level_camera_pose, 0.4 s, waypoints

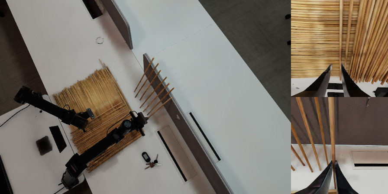R -7 1173 147, 78 45 44, 50 -2 -87, 6. L -438 1247 137, 2 100 2, 53 0 -85, 25. Camera 1303, -1 97 24, 100 1 0
R498793287578545544550498413006 L391812284502600502553500415025

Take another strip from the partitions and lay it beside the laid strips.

R457791282557576531550498414000 L394802315523596515551501414026
